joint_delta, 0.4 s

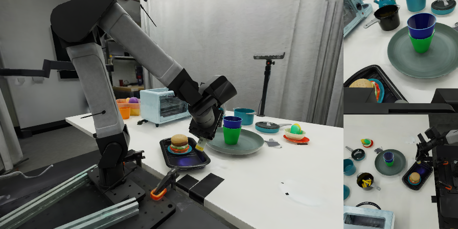R joints -36 80 36 -9 -47 -29, 295 -80 97, 76 35 -55, 27 -94 -22, 26. Camera -155 -383 327, 68 69 -26, 70 -71 -3

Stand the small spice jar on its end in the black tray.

R429460321749280386493
